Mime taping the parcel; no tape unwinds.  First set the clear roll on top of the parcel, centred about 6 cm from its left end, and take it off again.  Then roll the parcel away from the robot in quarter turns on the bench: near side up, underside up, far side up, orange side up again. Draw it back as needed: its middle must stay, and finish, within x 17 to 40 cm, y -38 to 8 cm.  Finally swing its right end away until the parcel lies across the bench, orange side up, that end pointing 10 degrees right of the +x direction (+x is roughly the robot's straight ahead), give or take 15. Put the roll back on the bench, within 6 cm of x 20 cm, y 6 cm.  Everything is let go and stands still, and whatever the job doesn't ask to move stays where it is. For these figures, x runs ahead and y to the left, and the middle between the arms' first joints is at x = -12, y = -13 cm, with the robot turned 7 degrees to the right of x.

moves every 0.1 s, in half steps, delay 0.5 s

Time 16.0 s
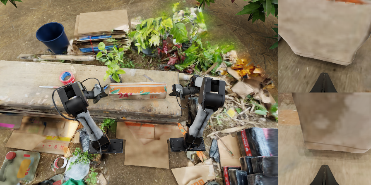C563 R548734368420559506497487599000 L440730364580552528530505405000

hold
R478502500500492498500 L518502500500506500500
R456502501502484498500 L536502501500512500500
R446502501502482498500 L546502501500516500500
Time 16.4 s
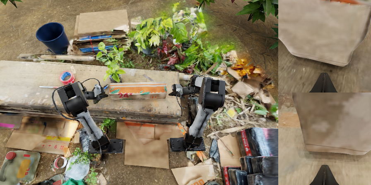C563 R548734368419558506498487599000 L441730363581552527530503405000

R450500499502482498500 L548500503500516500500
R474498499502490498500 L530498495500510500500
R476498495502492500500 L528496485498506500500
R480496492 L531494463494504498500
R482494488502496502500 L533492443490502496500
R484488484496500502500 L536488421478496492500
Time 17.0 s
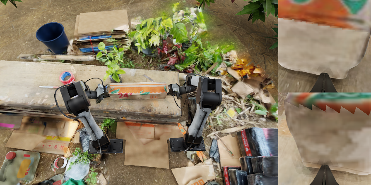C563 R542734368419558500490486598000 L446731363582552523525503403000

R484484480490506502500 L540480411470490487500
R487470474466526503500 L542466417452472481500
R485456470444542503500 L540450427435456477500
R481442470420562506500 L533436455419436470500
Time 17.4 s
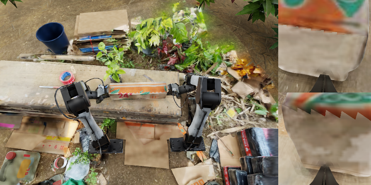C563 R541734368419559499489486598000 L446731361582552524525505403000

R477432471402574510500 L529426477409424466500
R473432471392582514500 L528428489403416460500
R469434473384586515500 L532430493399414456500
R469444473384584517500 L530440497399416452500
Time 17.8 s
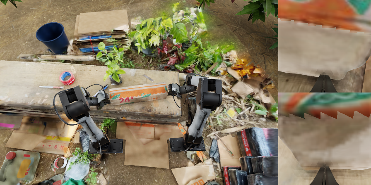C563 R542734368420561501492489599000 L448731350581554523530495405000

R467450477388580519500 L530446501403420452500
R464464481402566518500 L530460505415434454500
R464474483416552518500 L528470507427446458500
R474492483438536517500 L518488504445462465500
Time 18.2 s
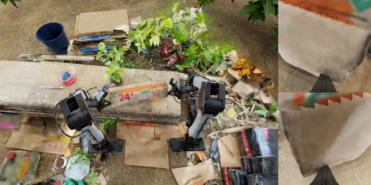C563 R544728366422563505530530591000 L450723346576558530560455434000

R482506484454524515500 L508502502459472469500
R502508486474514513500 L490504496479480478500
R518508490488510512500 L474502493494482486500
R524514493526484505500 L470504493532508507500
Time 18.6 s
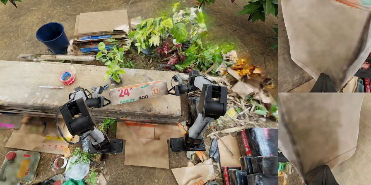C563 R544724365422562507555563554000 L450719346573559534567429480000

R526516499564460495500 L468508497563534523500
R520526500596434492500 L478520504591562536500
R512534502616418489500 L486530508607580544500
R508542504626408489500 L488536512619588547500
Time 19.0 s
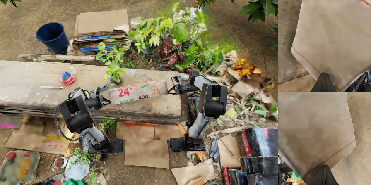C563 R544725364420560506559576528000 L449720346575557534557419510000

R508544510634404489500 L484538518627592547500
R508536516628410491500 L484534520623586545500
R508530514620418493500 L484528520615578541500
R508516512588442496500 L486514516585554530500
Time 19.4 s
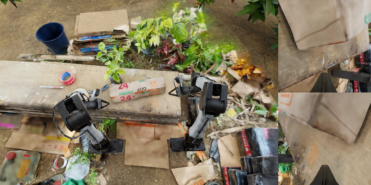C563 R547728364419558506551565556000 L446723344577553536561423482000

R506508510556466497500 L486504516556532521500
R506502508532482499500 L486498514534516513500
R506500508518492498500 L488496514520508508500
R506500508510498498500 L488496514514504506500
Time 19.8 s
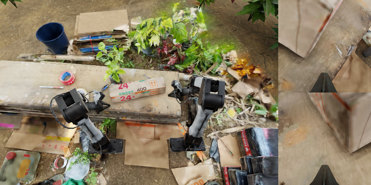C563 R546734366419558502517519597000 L447730344582549528551458425000

R506500506506500498500 L488498514510500506500
R506500506 L490498510506500504500
R506500504 L492498508
R504500502 L494498506
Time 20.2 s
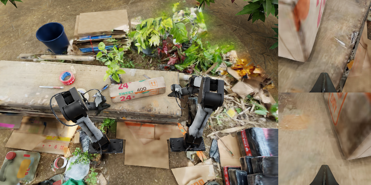C563 R546735367418558503497492600000 L446731344584548526538483409000

hold
hold
hold
hold
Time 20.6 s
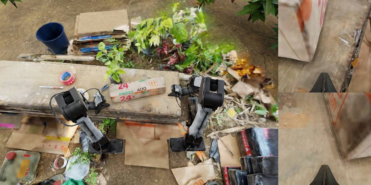C563 R546735367419558504496489599000 L445731345583549527537488408000

R496498522504498498500 L500502516502502502500
R491498548510494498500 L499502532504506504500
R488500576516492496500 L497502552510510506500
R482506586516490496500 L499502564510514506500
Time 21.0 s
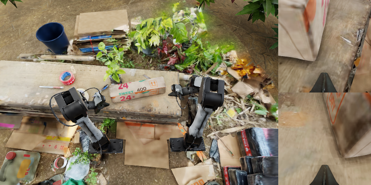C563 R547735368419558504497488599000 L445731346583549528537490408000

R467508555510488498500 L517502550508516504500
R457508527504486498500 L531502535504518504500
R452506501500486500500 L546500515502518502500
R450506493498486500500 L546500511502518500500
R464506485496490500500 L532500503500512500500
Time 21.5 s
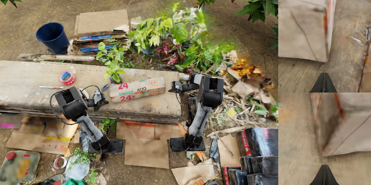C563 R547734375419558507496482598000 L443731350582550528536493407000

R470504479494492500500 L524498497498508498500
R471500457484498502500 L523494477490498496500
R471496437476502501500 L521490458480490494500
R472480411448520503500 L519474436458468487500
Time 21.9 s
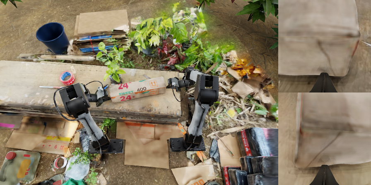C563 R542734383419559505488475596000 L447731357583551522526499403000

R472464395422538504500 L520458422436450479500
R472442399398562506500 L522438430415426470500
R472424411382580507500 L523422443403410464500
R472418433370592511500 L529418461393400454500
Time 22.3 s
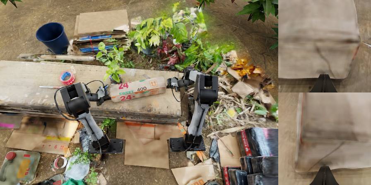C563 R541734382420559505488475596000 L448731357583552522526499403000

R469420449362600515500 L533422473387396445500
R467434463358602519500 L530438485383396437500
R467444471355604523500 L528450489380396429500
R466458485353602525500 L526464499376398425500
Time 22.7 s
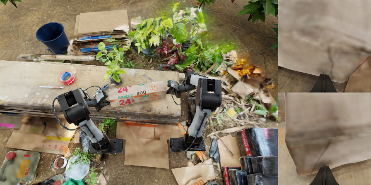C563 R541731369422562503509506599000 L447727347578555529549473417000

R466468495355600525500 L522474508372400421500
R466478501381576523500 L522486512393422434500
R464482507409556522500 L522492518415442444500
R476496507438534519500 L512502512443462457500
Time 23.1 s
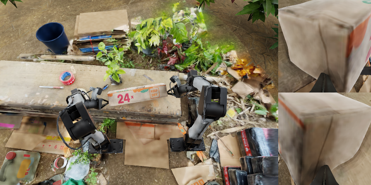C563 R542723364422563507551557564000 L447716345570559541571435473000

R488506506458524517500 L502512504461472467500
R506506506488508514500 L484510496488486484500
R524506509514498508500 L468506493512496500500
R522504508558464501500 L472504493551528523500
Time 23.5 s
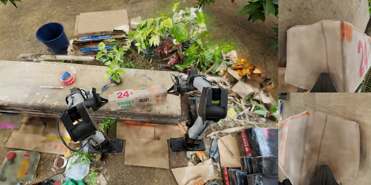C563 R542721363422562507562578498000 L446715346567561542549421537000

R516504506596436494500 L484506494583558544500
R504516502620414489500 L502516494603584556500
R498522502632402487500 L508524496613596561500
R498532504636398487500 L508538496615600559500
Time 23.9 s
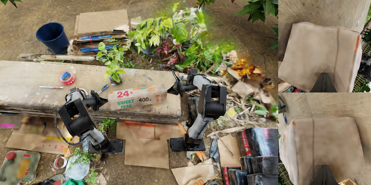C563 R542722363419559505555578470000 L444717348570559540527426561000

R498542504636396489500 L504544496617600557500
R500546508638396491500 L502548500619600555500
R498550510638396493500 L498548504623600553500
R498542510632402495500 L498540510621594549500
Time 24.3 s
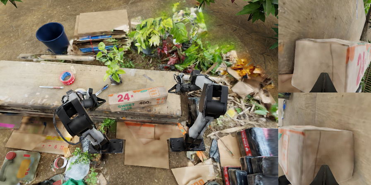C563 R545723365419558507559579517000 L441717347570556545552418523000

R498534512626408497500 L498534510617586547500
R498516510592434498500 L498518508585562534500
R498506508558458499500 L500506506556538521500
R496502504532478501500 L500500506530520513500
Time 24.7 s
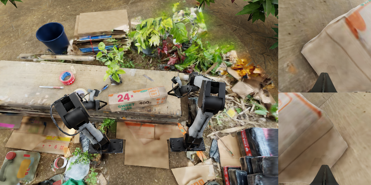C563 R545730367419559503537546581000 L442725346577552537564437456000

R496502502516488500500 L502500502516510506500
R496504500508494502500 L502500502508506502500
R496504500 L502500502506504502500
R498504500
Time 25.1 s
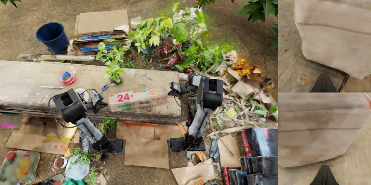C563 R544734369419559502502499600000 L442730346581550532548477416000

hold
hold
hold
hold
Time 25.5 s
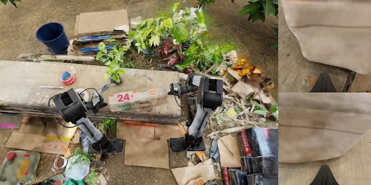C563 R544734369419559503494486599000 L441730346581550532542489410000

hold
R502500478494504500500 L508500478494496496500
R507500454490506502500 L515500458490492494500
R493500450490500500500 L531500459490500494500
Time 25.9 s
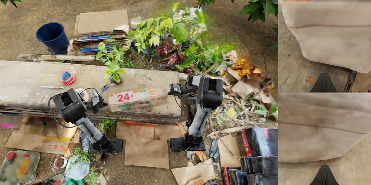C563 R544734369419558503493485599000 L441731346581550532541491409000

R481490464494494500500 L539494473496508498500
R468480485504488498500 L540490495502516502500
R458478485504484498500 L548490499502522502500
R464472487494496498500 L534484499494508500500
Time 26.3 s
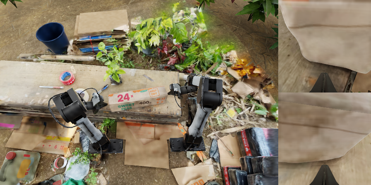C563 R544735368418558502493486599000 L442731345581549532542490410000

R470464489484506498500 L524476499484494498500
R468450485458526499500 L520462494460472489500
R468438481436544501500 L518452490440452481500
R466430479412562502500 L520444486419434470500
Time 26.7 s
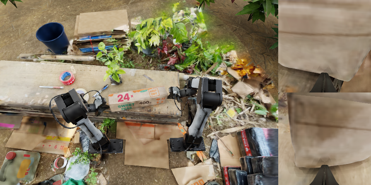C563 R542737363418557499492491599000 L446731341583548528539487409000

R465430477396574504500 L520440488405420460500
R461434477384580507500 L518444492395414454500
R457440475378584509500 L520448496391412448500
R456450479372584511500 L520458498387410441500
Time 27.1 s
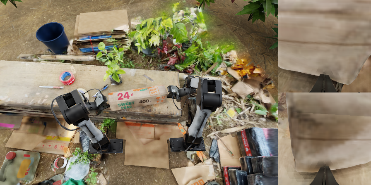C563 R541736363420560498494495600000 L447730343581552528540485410000

R454456481370584511500 L518462502385408437500
R456462489374582513500 L516466510387412437500
R458462499378580513500 L516470516391416438500
R464470501406560512500 L518478514413436446500
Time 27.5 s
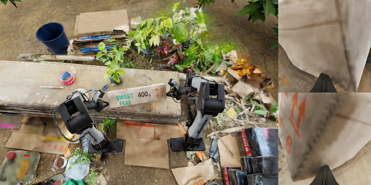C563 R541728364421562502533539586000 L446722344574556537566448446000

R468478501432542510500 L524490507433456454500
R480490502456528511500 L514500500453470465500
R494500502470520511500 L504500498469478471500
R512500504494508510500 L486496494492486484500
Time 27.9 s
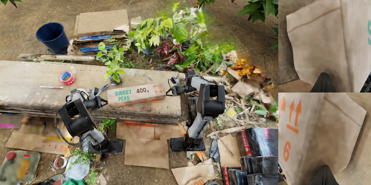C563 R540726362421562501559575530000 L445719347569560540561422511000

R530498509516500508500 L470492489512492494500
R526494509556470503500 L474492493548522515500
R518498506590444498500 L484500494577552538500
R506508500612422493500 L500512492595576550500
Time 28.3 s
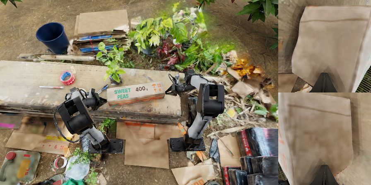C563 R539725362421561501561579493000 L443720349569561540543422545000

R502516498622414491500 L504520492603586556500
R504528498624410493500 L504532490605588554500
R506534498626408493500 L502536492607588554500
R504542496626406495500 L500542492607588550500
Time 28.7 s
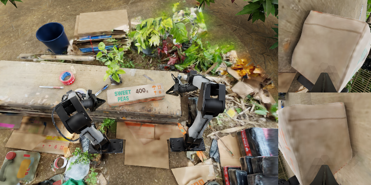C563 R542725364418558503558582499000 L439719348569557544541418541000

R506542498626406497500 L498546492609588548500
R506534502622412499500 L494538496607582546500
R504524506616418499500 L494528498603576544500
R504510506584444500500 L494514500575552534500
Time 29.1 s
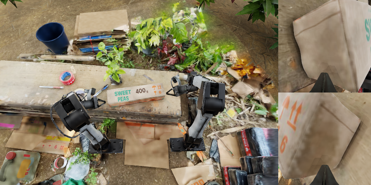C563 R543728365419558502547564561000 L440723347573553542564425482000

R504502506554466499500 L494506500548532521500
R504498504530482499500 L496502500526516513500
R504498504516490498500 L496502500514508506500
R504498504508496498500 L496502498506504504500
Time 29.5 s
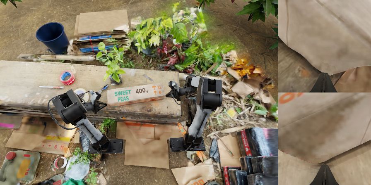C563 R542734365419558499516524596000 L441729345579550536559455433000

R504498502 L496502498
hold
hold
hold
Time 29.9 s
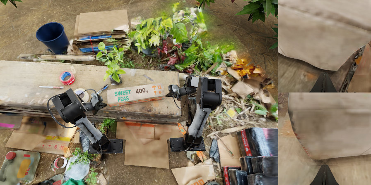C563 R542735366418558499493491599000 L440731345580549534546486412000

hold
hold
R484498508502494500500 L516500504500508500500
R466498515506486498500 L532498513502516502500
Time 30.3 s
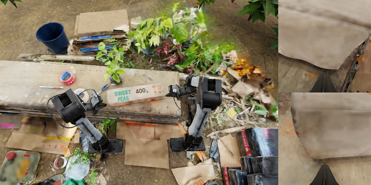C563 R542735366418558500491488599000 L440731345580549534545489411000

R456496513506482498500 L542498513502522502500
R446502499502480500500 L550496511502524502500
R460498483486496500500 L536488501490506498500
R471490477474508499500 L526480493480492494500
R471472471448530499500 L524460485456468485500
R471454463426548498500 L523442477438446479500
R469434459402568500500 L523426473419424466500
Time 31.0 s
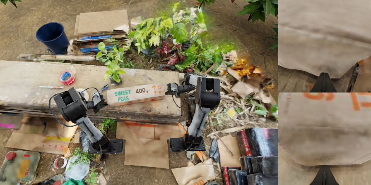C563 R538733370419558499486483598000 L443731347582550530538492408000

R465424459388580503500 L521420474407408456500
R459426461378588505500 L520426480399402446500
R457434463370590509500 L522434485395400440500
R457446469366592511500 L522446491392398432500
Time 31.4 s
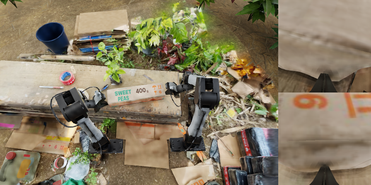C563 R538733369420560498494494600000 L444729347580553529544483412000

R459454475362592513500 L520454492390398425500
R460466483364590515500 L518468500390402421500
R460472491368588517500 L518476508390406419500
R462478497398566516500 L520482512413430434500
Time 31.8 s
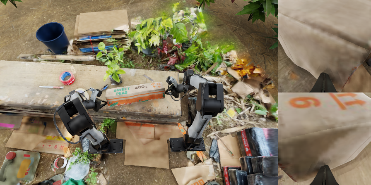C563 R538725366422562502533538586000 L443719345571557541570448451000

R462484501426544514500 L520488514435452447500
R476492503452526513500 L512498510459468459500
R488504506466518513500 L500506506473476469500
R508500508482516514500 L480500490492486492514
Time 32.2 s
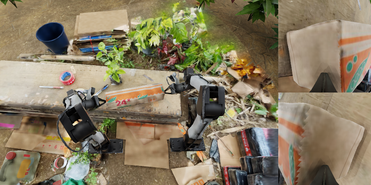C563 R537722363422562502559573535000 L442715346565560546563423511000

R526492511492518512500 L463488477510494514505
R550470505506524508500 L471462473537522547509
R570456496512530504500 L485442472558548577500
R578438484520534500500 L500432478570566596517
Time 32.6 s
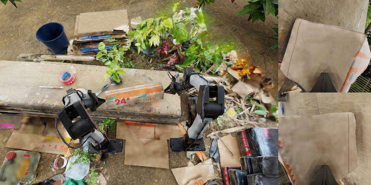C563 R536721363421561501560578482000 L441716348566561544532424557000

R578426484526534497500 L506434488572574604512
R570434484526530497500 L516446500564580603520
R564446483524528497500 L522454510556582605514
R544464487516520498500 L546470519538592599522
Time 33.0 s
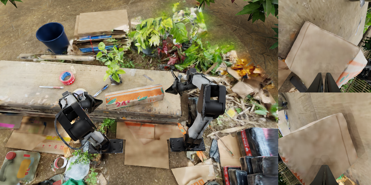C563 R540721364419558503555579473000 L436715345562562548530424558005

R528474489512512500500 L563482523524598597516
R510484496508504500500 L579492532514604594524
R500492496 L581500534508604592517
R496494498 L579500542508604592525
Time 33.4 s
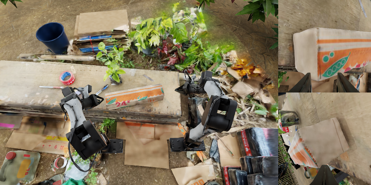C563 R555710362423558528551581470000 L440702343548570552580440507032

R496494498506498500500 L577494550510604590516
R496494500506500500500 L585494556510600584522
R496494500506500500500 L591494560510596576515
R496494500506500500500 L581514556507566550510
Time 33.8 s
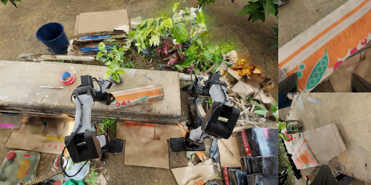C563 R561707361427558536549582469000 L456699345541584536585480451062

R498494502 L569530550501536526500
R500496504 L541530537500512510500
R500500502 L531518533502502502500
L521502522508500498500
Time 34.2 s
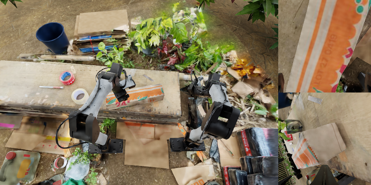C563 R561707360426557536549582469000 L475700352520596518544507411092

L518490518510500498500
L512488514510500498500
L512488514510498498500
L510490514510498498500
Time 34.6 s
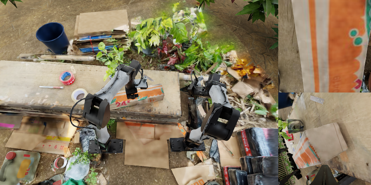C563 R560706360426557537549582471000 L486706358510599510522508403097

L510490514510498498500
L508490514510498498500
L506490512508498498500
L502492508506498498500
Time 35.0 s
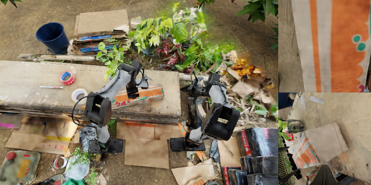C563 R560706360426556537549583471000 L488707359510599510521508403097

L500492504
L500494502
L498494500
L498496498
L498496498
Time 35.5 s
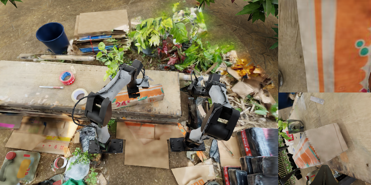C563 R560706360426556537549583471000 L489707360510599512521510403097

L498496498
hold
hold
hold
hold
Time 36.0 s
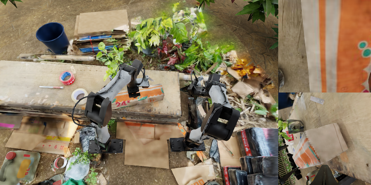C563 R560706360426556537549583471000 L489706361510599514522511403097

hold
hold
L502512480494504502500
L505520460492508504500
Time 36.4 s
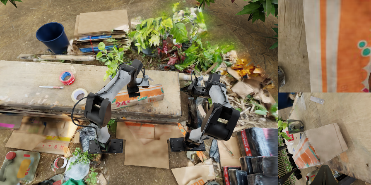C563 R560706360426556537549583471000 L489705361511598515522512403097

L505520462492508504500
L507512474494506504500
L504504492
L500502496
L498502496
L500502496
L500502496
